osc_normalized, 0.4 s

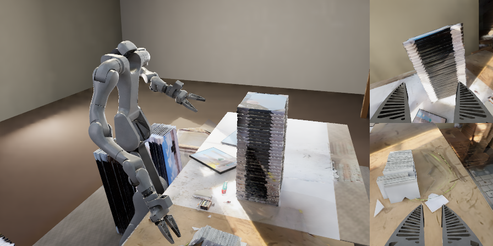R 485 -491 51, 60 -12 -79, -21 -98 0, 44. L 364 254 485, 94 -1 -35, -12 -95 -29, 119. Camera 967 -1663 1095, -32 88 -34, 94 35 0

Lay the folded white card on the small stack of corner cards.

[0.021, -0.026, -0.005, 0.001, -0.011, -0.015, 0.23, 0.000, 0.000, 0.000, 0.000, 0.000, 0.000, -0.98]
